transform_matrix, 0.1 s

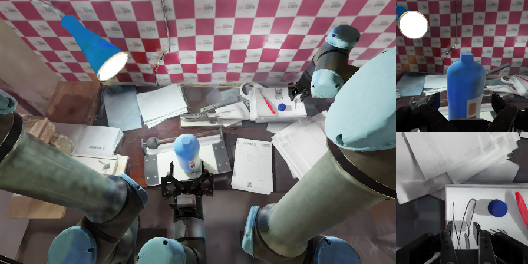R 569 -385 68, 7 -3 -100, -3 100 -3, 39. L 242 51 171, 96 9 -26, 10 -100 0, 88. Camera 71 -4 748, 43 4 -90, 4 -100 -3
right matrix: -0.997 -0.032 0.068 0.569 -0.034 0.999 -0.025 -0.385 -0.067 -0.028 -0.997 0.068; gripper: 0.039
left matrix: 0.256 0.098 0.962 0.242 0.024 -0.995 0.095 0.051 0.966 -0.001 -0.257 0.171; gripper: 0.088

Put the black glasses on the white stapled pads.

right matrix: -0.997 -0.032 0.066 0.569 -0.034 0.999 -0.025 -0.385 -0.065 -0.027 -0.998 0.068; gripper: 0.048
left matrix: 0.256 0.099 0.962 0.242 0.024 -0.995 0.096 0.051 0.966 -0.001 -0.257 0.171
